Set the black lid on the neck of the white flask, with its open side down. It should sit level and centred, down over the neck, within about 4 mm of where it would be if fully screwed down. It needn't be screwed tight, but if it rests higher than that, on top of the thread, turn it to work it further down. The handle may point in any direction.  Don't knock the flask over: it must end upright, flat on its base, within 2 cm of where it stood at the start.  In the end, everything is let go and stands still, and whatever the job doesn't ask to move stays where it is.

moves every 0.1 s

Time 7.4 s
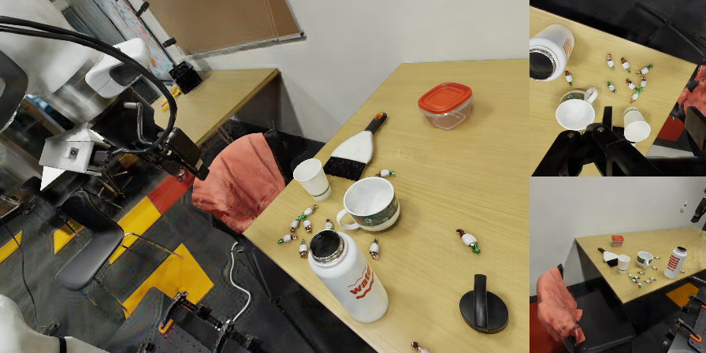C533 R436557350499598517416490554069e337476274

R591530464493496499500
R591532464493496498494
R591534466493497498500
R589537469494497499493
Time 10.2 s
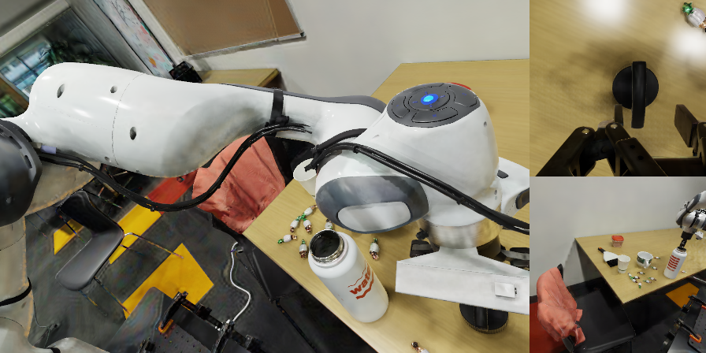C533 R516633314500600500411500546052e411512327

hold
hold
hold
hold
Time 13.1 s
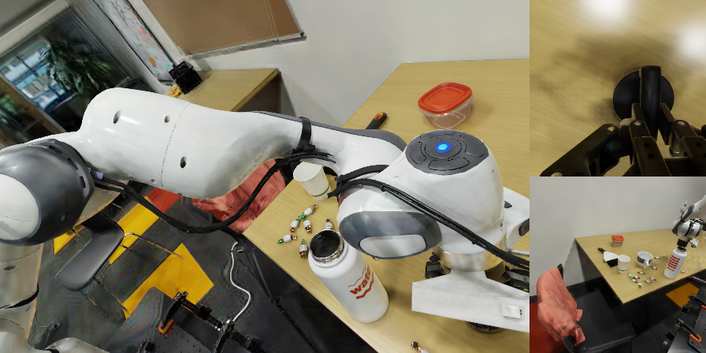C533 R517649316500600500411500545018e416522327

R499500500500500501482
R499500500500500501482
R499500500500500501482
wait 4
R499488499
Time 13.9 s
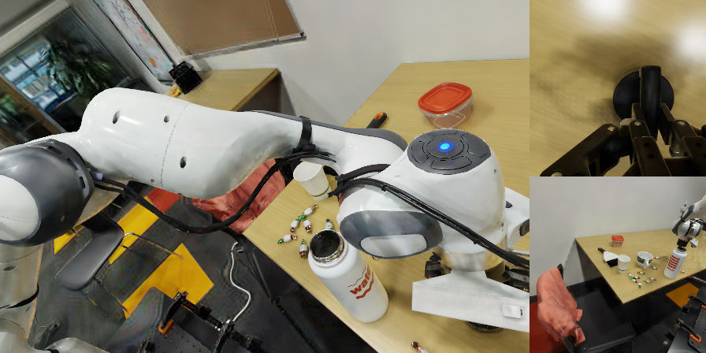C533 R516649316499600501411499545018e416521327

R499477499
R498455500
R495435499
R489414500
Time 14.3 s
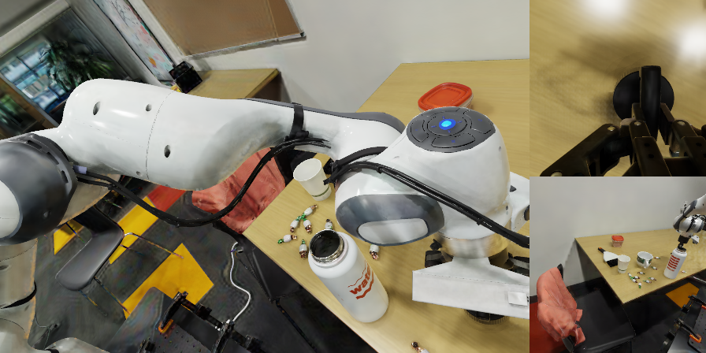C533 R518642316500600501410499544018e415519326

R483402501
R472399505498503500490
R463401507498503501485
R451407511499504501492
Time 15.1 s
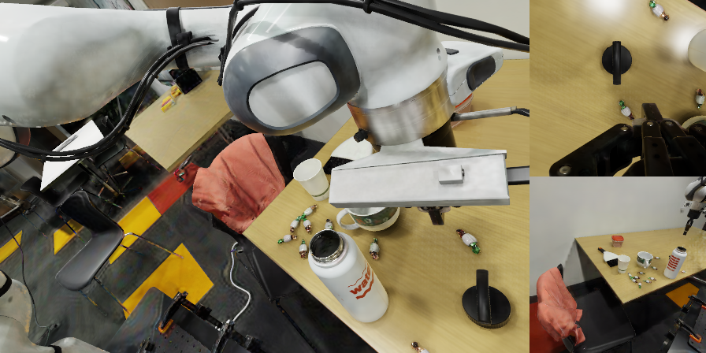C533 R512595320501600501410500544000e397493322

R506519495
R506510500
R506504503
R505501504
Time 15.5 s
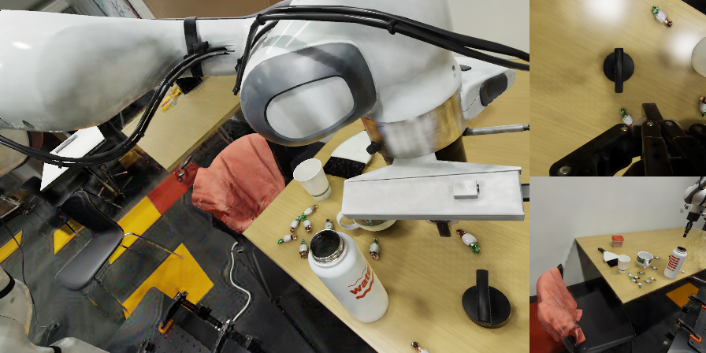C533 R513599318499600500410500544000e399495323

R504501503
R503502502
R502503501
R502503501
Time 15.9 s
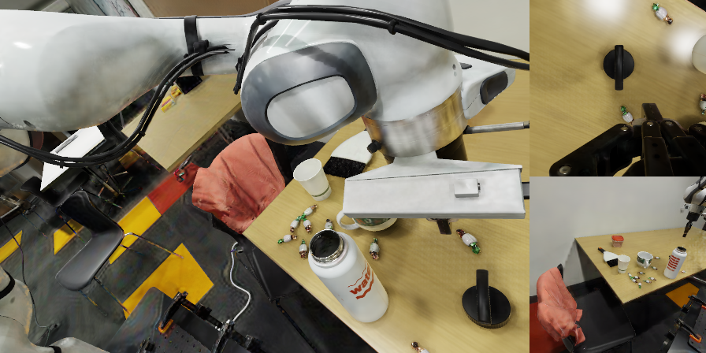C533 R513598319500600501410500544000e399495323

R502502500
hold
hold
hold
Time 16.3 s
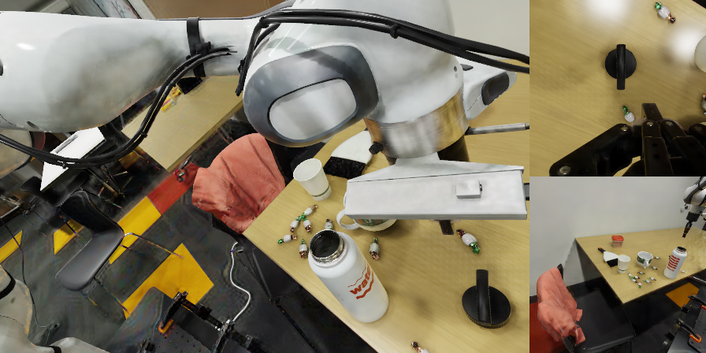C533 R514599319501600501410500544000e399496323

hold
hold
R501506500500501500524
R504513499500501500524
R507527497500500500540
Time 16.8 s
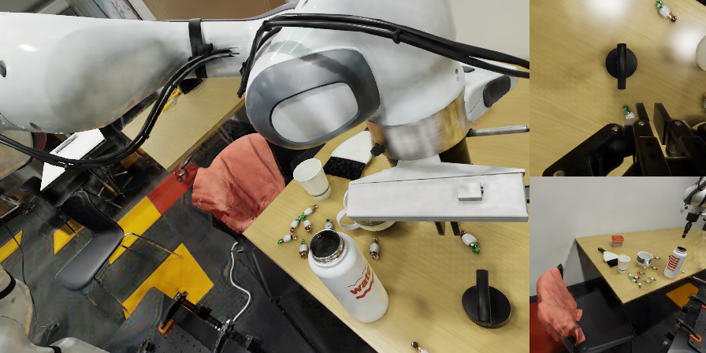C533 R514600319501600501410500544012e400496323

R510539496499500501536
R511550495499500501526
R512557496499500501517
R511561497499500500508
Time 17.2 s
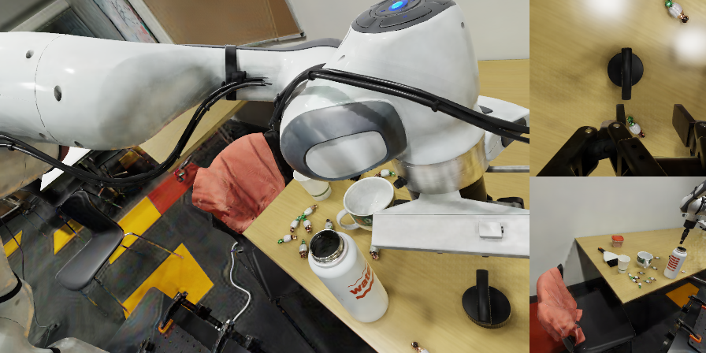C533 R516614318500600501410500544048e405503324

R510562498
R508561499
R507560500
R506555500
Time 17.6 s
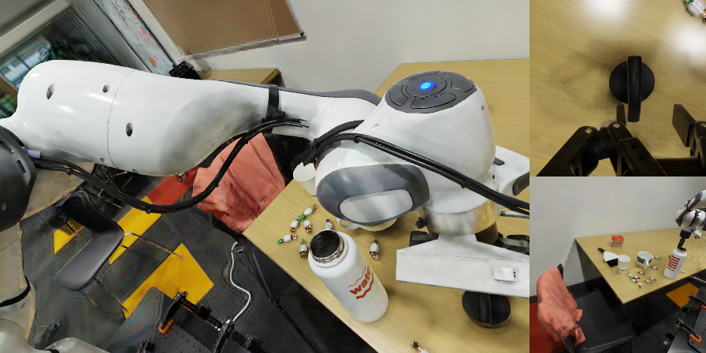C533 R517633317500600501411500545048e412512324

R506550500
R506540500
R506531501
R505521501
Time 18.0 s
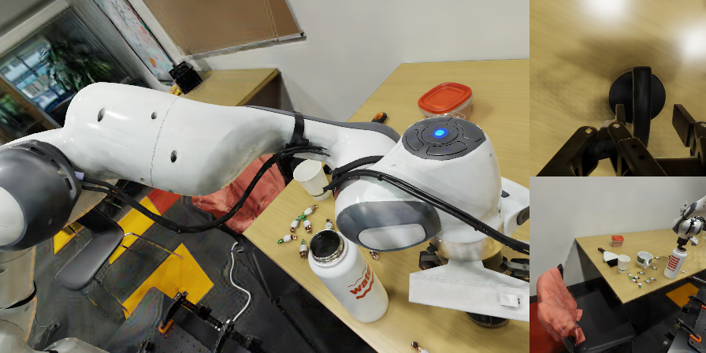C533 R517646317500600500411500545048e415519325

R505513502
R504506502
R504502502
R503500501
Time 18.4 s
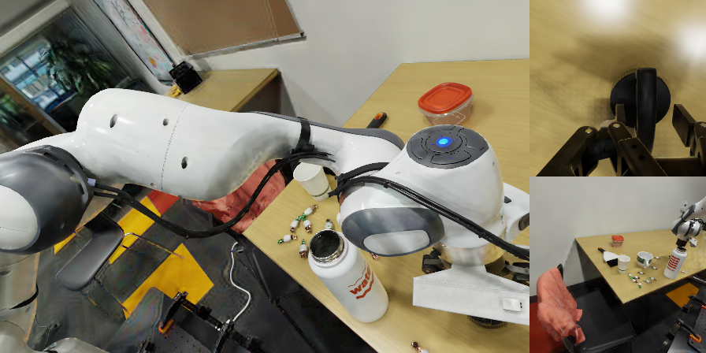C533 R518649317500600500411500545048e416521325

R503500501
R502500501
hold
hold
hold
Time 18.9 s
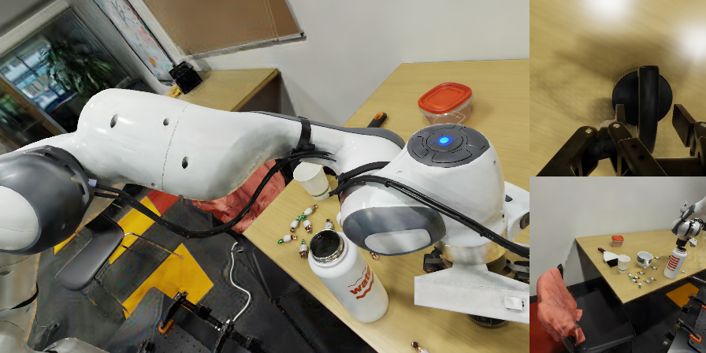C533 R518648317500600500410500544048e417522325

hold
hold
hold
hold
R499500500500500501460
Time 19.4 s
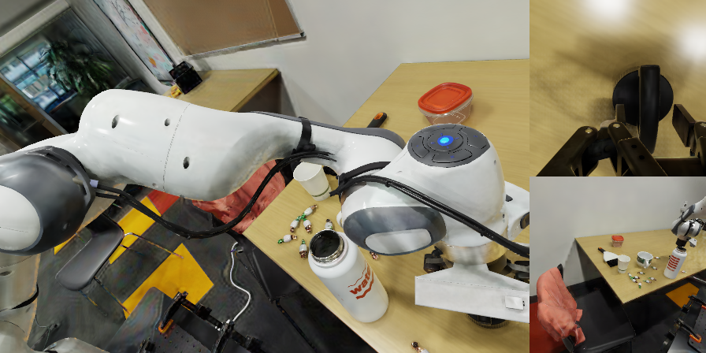C533 R518649317501600500410500544046e417522325

R499500500500500501460
R499500500500500501460
R499500500500500501465
R499500500500500501475
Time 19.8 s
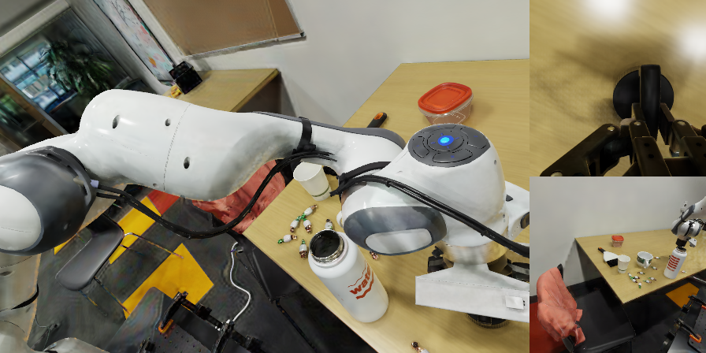C533 R518649318501600500410500544018e417522325

R498500500500500501482
R498500500500500501482
R498500500500500501482
hold
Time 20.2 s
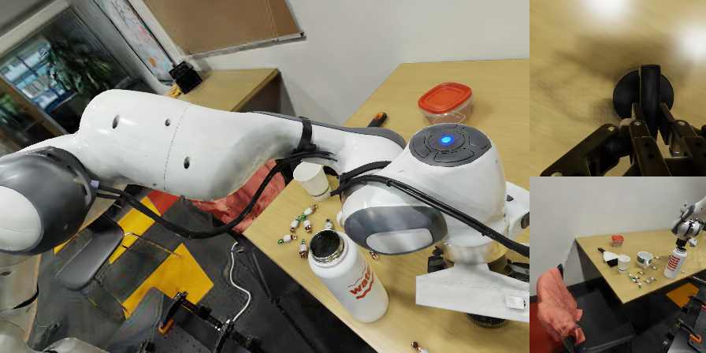C533 R518649318500600500410500544018e417522325

hold
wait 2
R499488499
R499477500
R498454500
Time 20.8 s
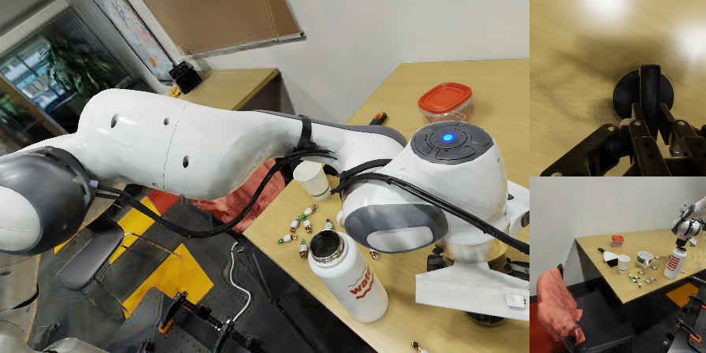C533 R518647318499600501410499544018e416521324

R496433499
R491411499
R484399500498501500490
R472395502497502501490
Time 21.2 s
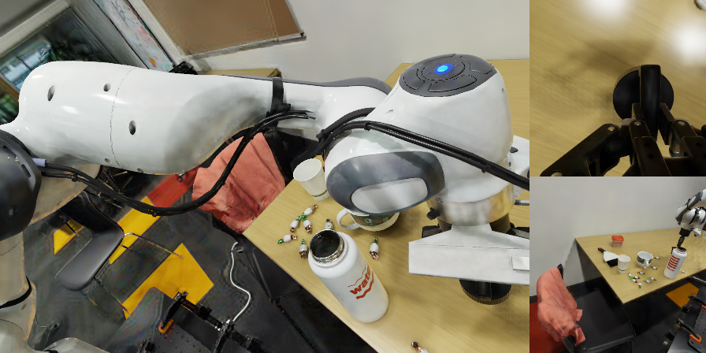C533 R520625319500600502410499543018e411511323

R463397504497503501490
R452404507497504501490
R444409509498504501490
R435425511498504501490
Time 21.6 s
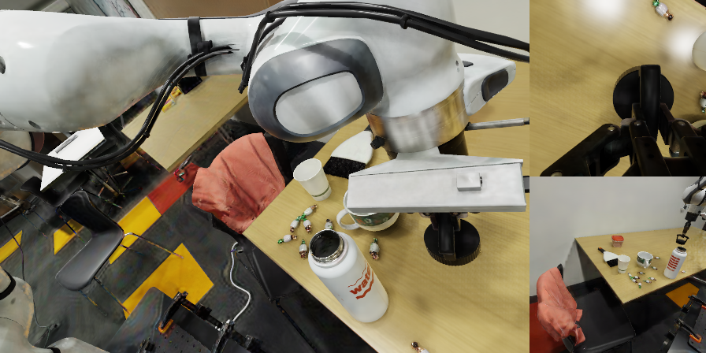C533 R512596322499600500410499543018e398495321

R430439513499504501490
R432462511499504500490
R437479510499503500490
R449492506
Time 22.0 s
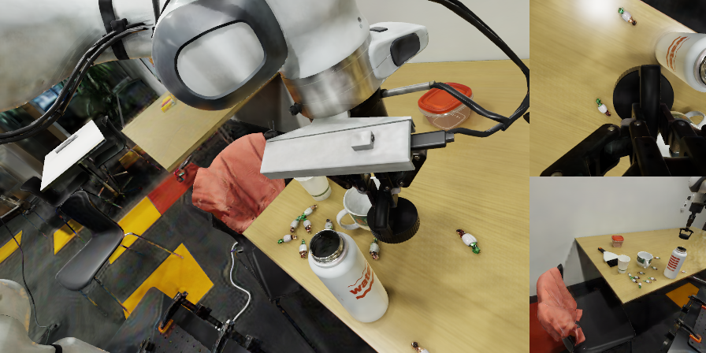C533 R497583326497600500411498545018e385483317

R460499503
R475501500499502498490
R485502498499502497490
R492501497499502496490
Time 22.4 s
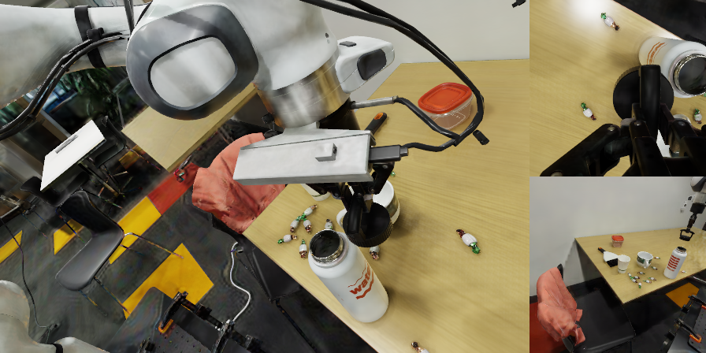C533 R490583327495600501411495544018e380480315

R495500497498503496490
R496500498498502496490
R497499498498502496490
R496499499499502497490
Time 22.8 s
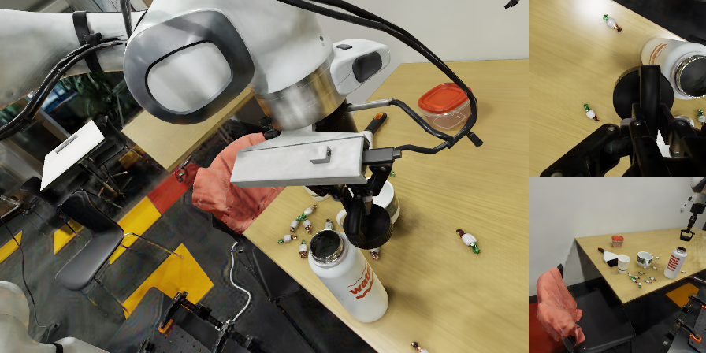C533 R490583327498600500411498546018e379479314

R496499499
R497499499
hold
hold
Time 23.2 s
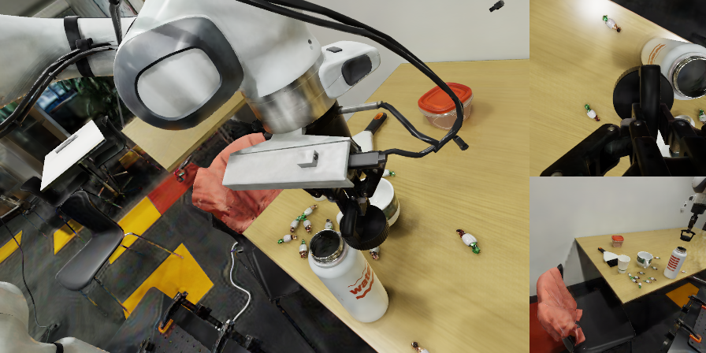C533 R489583327499600500412499547018e377478313

R502501500
R502501500
R502501500
R502501500
R502501500
R502501500
R502501500
R496502503
R490502505
R476504510
R463505514
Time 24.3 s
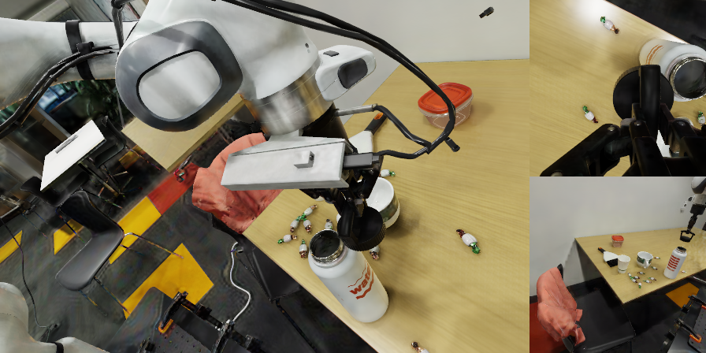C533 R486584328498600498412499547018e375477313

R452505517501500499490
R446504519
R451505516
R457506513502500498490
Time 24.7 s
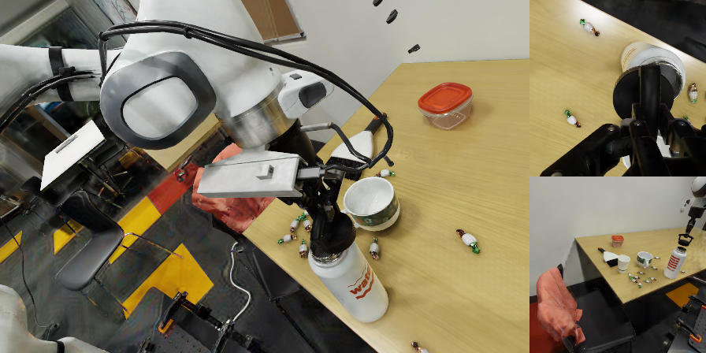C533 R475587333499600497412500547018e369475309

R471508507
R481509504
R489510502
R494511501
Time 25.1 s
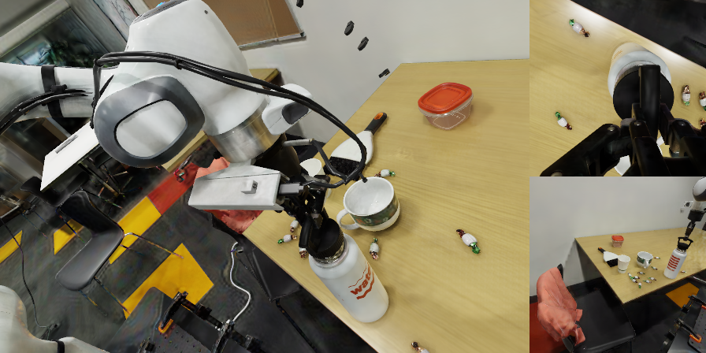C533 R470590334500600498411501546018e366474307

R495511501
R497512501
R498512501
R498512501
